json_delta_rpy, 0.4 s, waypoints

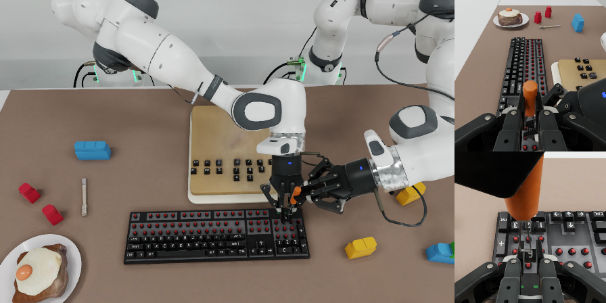R 685 150 66, 73 -1 -68, -1 -100 0, 16. L 688 162 188, 0 -86 -51, -100 0 0, 14. Camera 1059 -31 876, -58 4 -81, 4 100 2

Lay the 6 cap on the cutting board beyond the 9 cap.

{"right": {"position": {"x": 0.8, "y": 1.0, "z": 0.6}, "rotation": {"roll": 0.0, "pitch": -0.4, "yaw": 0.5}, "grip": 0.13}, "left": {"position": {"x": -1.4, "y": -1.2, "z": -0.4}, "rotation": {"roll": 0.2, "pitch": 0.0, "yaw": 0.3}, "grip": 0.00}}
